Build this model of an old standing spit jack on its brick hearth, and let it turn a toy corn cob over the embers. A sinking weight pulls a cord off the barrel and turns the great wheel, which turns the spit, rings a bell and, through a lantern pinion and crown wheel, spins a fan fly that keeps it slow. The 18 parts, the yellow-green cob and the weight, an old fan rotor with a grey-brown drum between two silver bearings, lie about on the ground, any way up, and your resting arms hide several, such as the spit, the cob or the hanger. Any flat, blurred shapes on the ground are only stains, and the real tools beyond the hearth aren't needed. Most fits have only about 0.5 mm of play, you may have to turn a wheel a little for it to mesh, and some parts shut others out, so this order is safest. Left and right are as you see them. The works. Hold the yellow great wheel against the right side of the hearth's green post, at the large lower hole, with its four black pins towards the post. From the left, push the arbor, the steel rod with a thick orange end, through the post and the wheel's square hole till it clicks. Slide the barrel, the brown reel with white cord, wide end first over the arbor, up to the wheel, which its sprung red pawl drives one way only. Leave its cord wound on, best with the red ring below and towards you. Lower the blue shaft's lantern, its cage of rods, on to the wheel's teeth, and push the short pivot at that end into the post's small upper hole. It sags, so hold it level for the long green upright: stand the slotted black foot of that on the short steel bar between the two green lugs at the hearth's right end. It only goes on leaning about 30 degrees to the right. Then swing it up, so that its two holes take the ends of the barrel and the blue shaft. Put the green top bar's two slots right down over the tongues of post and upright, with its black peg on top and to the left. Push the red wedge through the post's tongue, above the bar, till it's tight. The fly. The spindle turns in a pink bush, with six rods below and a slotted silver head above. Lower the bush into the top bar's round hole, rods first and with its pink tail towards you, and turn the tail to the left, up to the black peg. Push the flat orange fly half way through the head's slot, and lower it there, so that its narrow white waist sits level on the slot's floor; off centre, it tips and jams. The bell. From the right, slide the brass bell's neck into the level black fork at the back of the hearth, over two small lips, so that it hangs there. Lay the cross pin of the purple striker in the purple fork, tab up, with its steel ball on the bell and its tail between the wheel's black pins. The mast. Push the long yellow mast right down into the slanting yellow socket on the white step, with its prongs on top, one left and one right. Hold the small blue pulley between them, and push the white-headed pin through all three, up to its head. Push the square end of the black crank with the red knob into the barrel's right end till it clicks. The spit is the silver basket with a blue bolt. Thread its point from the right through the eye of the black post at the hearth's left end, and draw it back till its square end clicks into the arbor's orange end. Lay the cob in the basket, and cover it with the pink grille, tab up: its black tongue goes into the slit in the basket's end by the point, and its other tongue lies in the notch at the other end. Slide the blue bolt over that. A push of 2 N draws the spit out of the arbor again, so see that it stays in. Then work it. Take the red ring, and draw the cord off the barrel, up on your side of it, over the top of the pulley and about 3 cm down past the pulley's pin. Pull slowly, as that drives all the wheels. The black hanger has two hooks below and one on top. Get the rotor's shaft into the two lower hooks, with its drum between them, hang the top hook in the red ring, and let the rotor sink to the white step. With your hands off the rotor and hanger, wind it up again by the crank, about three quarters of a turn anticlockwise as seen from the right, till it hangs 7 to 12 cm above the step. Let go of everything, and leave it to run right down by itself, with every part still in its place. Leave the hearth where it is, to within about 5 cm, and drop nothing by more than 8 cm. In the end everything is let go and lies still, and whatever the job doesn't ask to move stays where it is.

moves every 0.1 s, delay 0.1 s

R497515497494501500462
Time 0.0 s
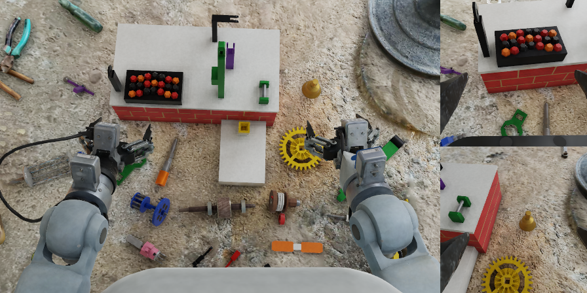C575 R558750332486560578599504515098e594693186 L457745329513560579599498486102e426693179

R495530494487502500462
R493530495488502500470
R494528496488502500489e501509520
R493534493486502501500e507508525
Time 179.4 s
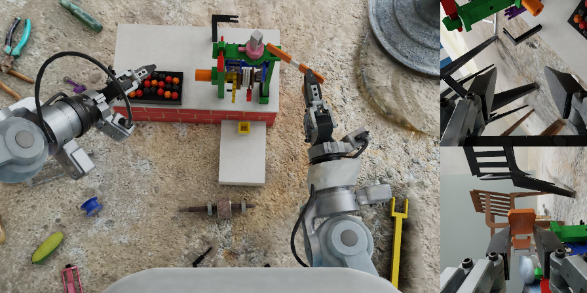C575 R538703338482496598497600504023e585693179 L469720340552552567438578488049e371623248

R498501501 L493502501496494498500
Re512499506 L492503501496494498500
Re514499507 L492503500496494498500
L492504500495494498500
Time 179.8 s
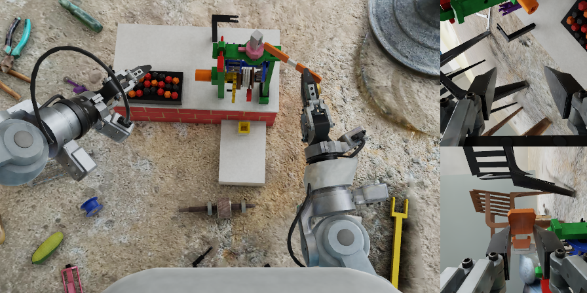C575 R538703338482496598497600504023e586693180 L467722340548555568443579477049e371624247

L495502501497496499500
L497500501
hold
hold
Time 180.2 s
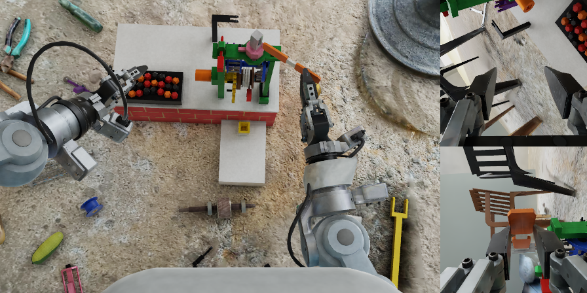C575 R538703338482496598497600504023e588693180 L466722340547556568444579474049e370624246

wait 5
L493505501495494497500
L486510500490487494500
L482513501489486493500
L482514501489486493500
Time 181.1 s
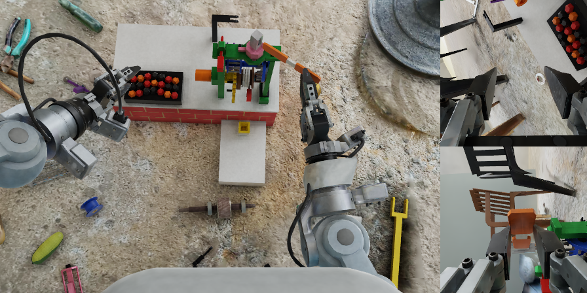C575 R538703338482496598497600504023e588693181 L462725339542560568455579458049e370624246

L480515504489486493500
Re507499503 L480516505489487492500
Re508499504 L479518506489487492500
L479519506490486492500
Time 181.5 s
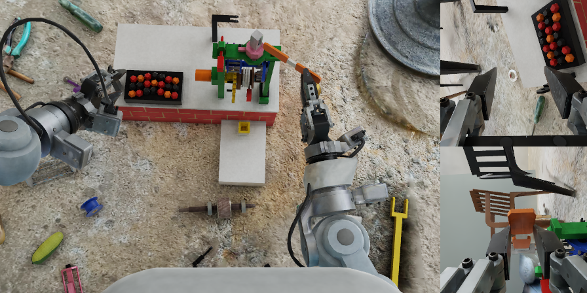C575 R538703338482496598497600504023e589693181 L455732340536567565475574438049e370625245

L480518506490487492500
L480519505489487491500
L479519507489487491500
L479519506490487492500
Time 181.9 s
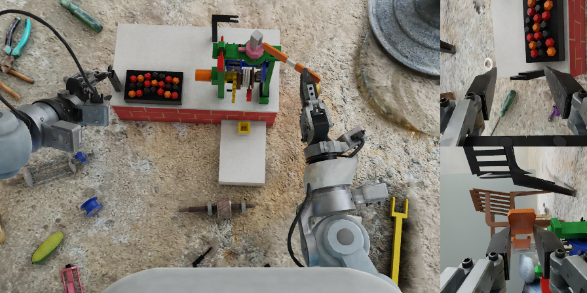C575 R538703338482496598497600504023e590693182 L448739341534572561498565424049e370627246

L479519507490486492500
L479520506489486491500
L479521508490487491500e502510502
L477522509491487491500e502512502
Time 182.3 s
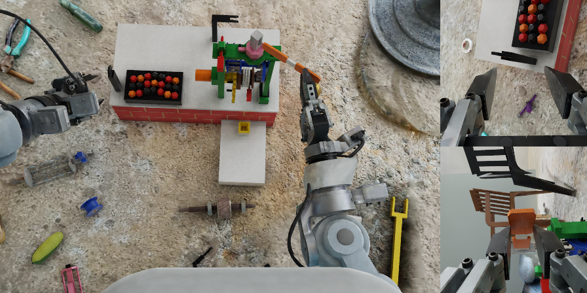C575 R538703338482496598497600504023e590693182 L441746343532576556522551417049e371629248

L477525509492486490500
L476527510493485490500
L475529511494485489500
Re505499502 L474530512495486489500
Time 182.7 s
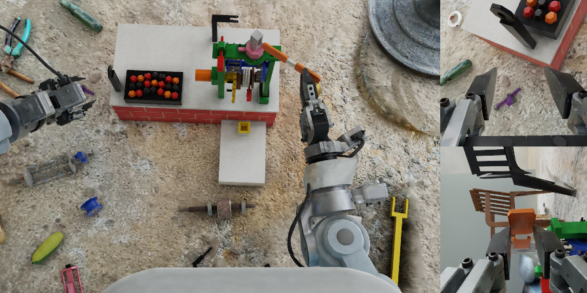C575 R538703338482496598497600504023e590693182 L434755347534576555547536420049e373634250

Re505499502 L480521508497492495500
L481521508497492495500
L483523511496488490500
L483520507497491494500
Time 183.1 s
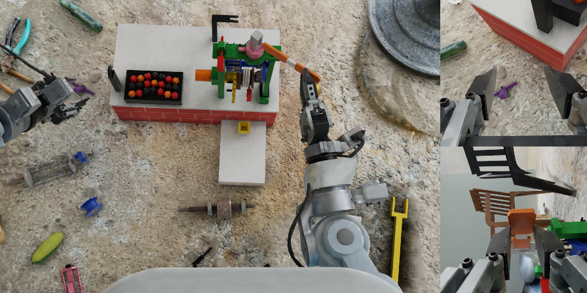C575 R538703338482496598497600504023e591693182 L427764350536575556563525426049e375639253

L480521508497491494500
L481524512497488490500
L482521508498491494500
L481520506497492495500e507519500
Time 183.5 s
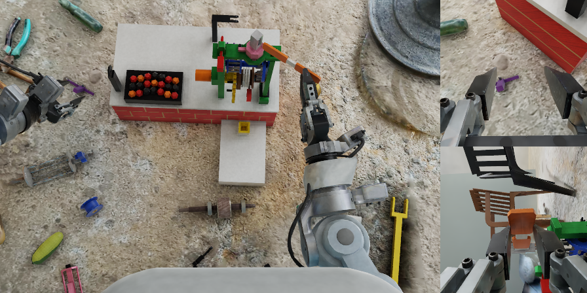C575 R538703338482496598497600504023e591693182 L421772353536573557574515434049e378646256

L484518509497491492500
L483519509498491493500
L487513505499495497500
L490510504499496498500
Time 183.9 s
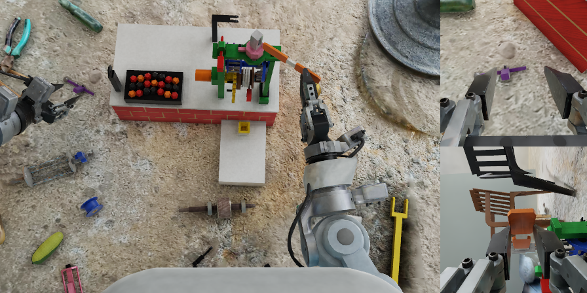C575 R538703338482496598497600504023e591693182 L416778356537572559581506442049e381653257

L491509505499495497500
L491509504499495497500
L492508504499496497500
L493506504499497498500
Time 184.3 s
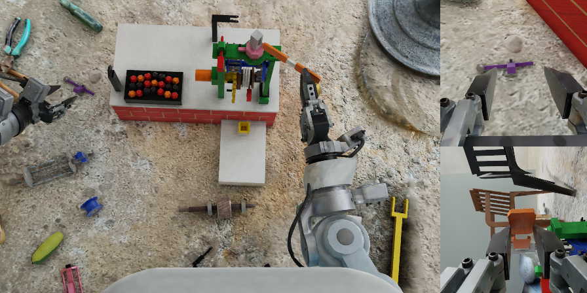C575 R538703338482496598497600504023e591693182 L413782357537571560585500447049e383656258

L494506504500497498500
L494506504500497498500
L494507503499497498500
L494504503
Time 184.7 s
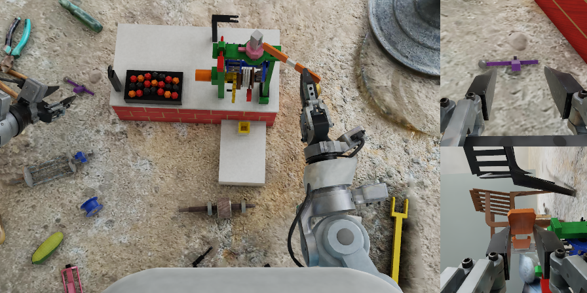C575 R538703338482496598497600504023e591693182 L412784358537570560587497451049e385659258

L496502502
L498501501
hold
hold
